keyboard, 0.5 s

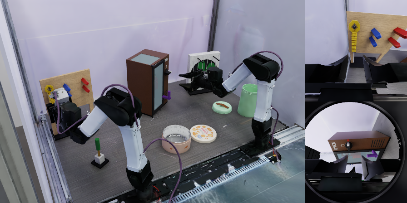R 160 662 1307, -74 7 67, 5 100 -5, 50. L -413 641 986, -54 -12 83, 84 -5 54, 46. Camera 853, 0 52 85, 100 0 0

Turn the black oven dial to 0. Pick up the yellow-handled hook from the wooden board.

R> d1 x1 L> r1
